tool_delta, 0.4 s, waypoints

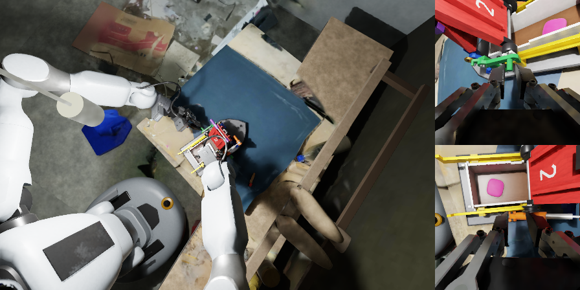R -11 968 79, -5 96 29, 86 -11 51, 27. L -73 1014 214, 73 60 -33, -68 56 -48, 17. Camera 1087, 0 99 13, 100 0 0

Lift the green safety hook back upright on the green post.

R459539491494500492499 L500500500500500500499
